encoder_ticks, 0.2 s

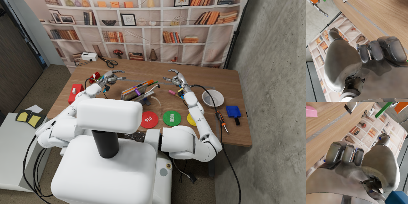R joints -45 -41 -25 -85 22 13 2, 650 -149 203, 26 93 -27, -94 31 13, 79, tips -74 -122 232, -73 -217 231, -31 -148 132, -10 -150 128, 9 -157 121. L joints 51 48 20 -104 -30 12 5, 621 163 189, 22 -91 -36, 89 34 -31, 82, tips -70 125 218, -72 225 218, -28 156 122, -8 158 118, 12 163 109. Camera -287 -155 1106, 61 7 -79, 11 -99 0
1539,1580,1766,1084,2302,2194,2068,79,-74,-122,232,-73,-217,231,-31,-148,132,-10,-150,128,9,-157,121,2623,2598,2279,866,1709,2186,2101,82,-70,125,218,-72,225,218,-28,156,122,-8,158,118,12,163,109

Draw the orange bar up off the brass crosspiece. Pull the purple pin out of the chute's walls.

1559,1533,1756,1036,2250,2182,2088,70,-72,-125,232,-72,-214,232,-31,-148,132,-10,-150,128,9,-157,121,2596,2682,2275,748,1724,2307,2087,75,-69,127,219,-71,222,218,-28,156,122,-8,158,118,12,163,109
